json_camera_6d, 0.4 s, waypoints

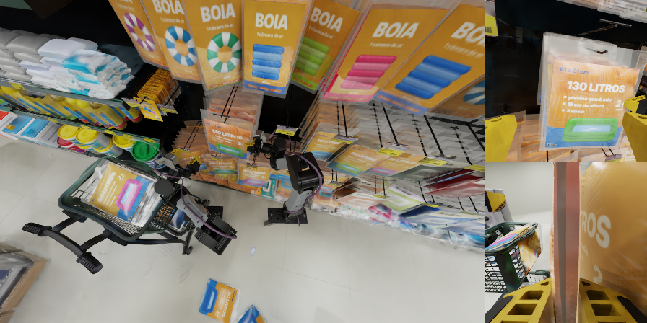R 18 -101 816, -96 -27 10, 29 -82 50, 16. L -248 -33 687, 44 -85 30, 88 33 -35, 94. Camera 1731, -1 -43 -90
{"right": {"position": [0.018, -0.101, 0.816], "rotation": [0.055, -0.506, -0.861, 0.286, -0.818, 0.499], "gripper": 0.016}, "left": {"position": [-0.248, -0.033, 0.687], "rotation": [-0.196, -0.416, -0.888, 0.879, 0.327, -0.347], "gripper": 0.094}}

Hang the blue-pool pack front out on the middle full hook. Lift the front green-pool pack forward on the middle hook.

{"right": {"position": [0.020, -0.111, 0.823], "rotation": [0.038, -0.494, -0.869, 0.229, -0.842, 0.489], "gripper": 0.000}, "left": {"position": [-0.248, -0.033, 0.688], "rotation": [-0.192, -0.410, -0.892, 0.880, 0.331, -0.342], "gripper": 0.094}}
